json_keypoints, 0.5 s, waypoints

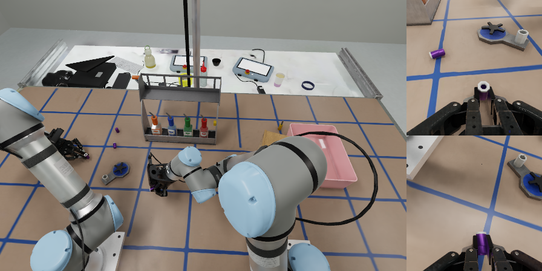R 298 160 57, -3 56 -83, 94 29 16, 16. L 471 546 26, -8 -81 -58, -100 10 0, 16. Camera -110 -63 949, 63 1 -78, 4 -100 1
{"right": {"points": [301.2, 92.9, 156.7, 281.1, 154.6, 54.2, 314.7, 165.0, 60.0]}, "left": {"points": [480.4, 643.2, 95.0, 452.8, 547.4, 25.9, 488.6, 543.9, 25.8]}}

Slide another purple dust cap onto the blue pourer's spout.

{"right": {"points": [365.6, 88.4, 175.6, 358.2, 144.8, 69.5, 372.5, 156.9, 76.9]}, "left": {"points": [480.4, 643.2, 95.0, 460.6, 546.6, 25.8, 480.9, 544.6, 25.8]}}
